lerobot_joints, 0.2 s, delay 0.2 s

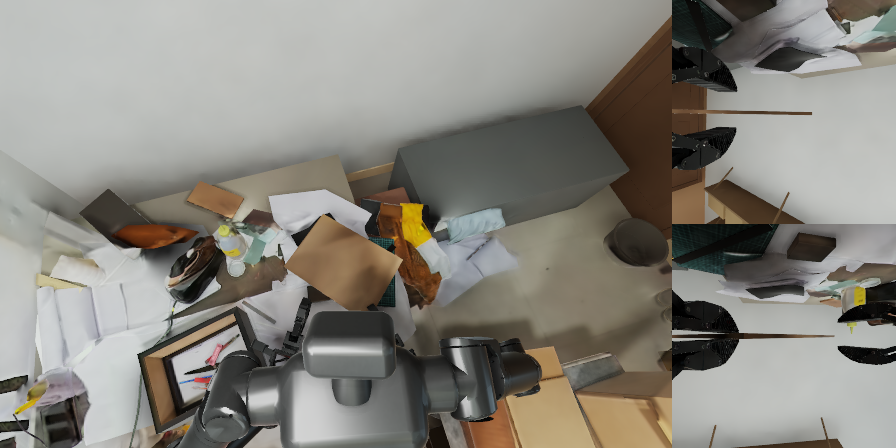R joints -8 -50 101 -113 37 59 -63, 224 -103 224, 91 42 0, 0 -1 100, 6. L joints 37 33 -36 -107 103 -24 -37, 259 117 221, 94 -35 -1, 1 0 100, 46. Camera 28 21 1394, 41 -2 -91, -6 -100 -1
{"right_j1.pos": -8.0, "right_j2.pos": -49.8, "right_j3.pos": 101.0, "right_j4.pos": -113.1, "right_j5.pos": 37.2, "right_j6.pos": 59.3, "right_j7.pos": -62.6, "right_grip.pos": 6, "left_j1.pos": 36.9, "left_j2.pos": 33.0, "left_j3.pos": -35.8, "left_j4.pos": -106.9, "left_j5.pos": 103.0, "left_j6.pos": -23.9, "left_j7.pos": -37.4, "left_grip.pos": 44}

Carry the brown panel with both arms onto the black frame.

{"right_j1.pos": -8.0, "right_j2.pos": -49.8, "right_j3.pos": 101.0, "right_j4.pos": -113.1, "right_j5.pos": 37.2, "right_j6.pos": 59.3, "right_j7.pos": -62.6, "right_grip.pos": 0, "left_j1.pos": 30.6, "left_j2.pos": 31.8, "left_j3.pos": -35.8, "left_j4.pos": -105.2, "left_j5.pos": 103.7, "left_j6.pos": -21.4, "left_j7.pos": -33.6, "left_grip.pos": 44}
